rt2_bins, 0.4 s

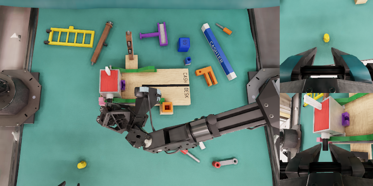R -41 104 82, 54 58 -61, 2 -73 -68, 14. L -278 217 74, 70 -8 -71, -13 -99 -1, 36. Camera -130 10 673, 22 0 -98, 0 -100 0

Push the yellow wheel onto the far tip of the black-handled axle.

0 128 128 128 128 128 128 255 128 128 128 128 128 128 106
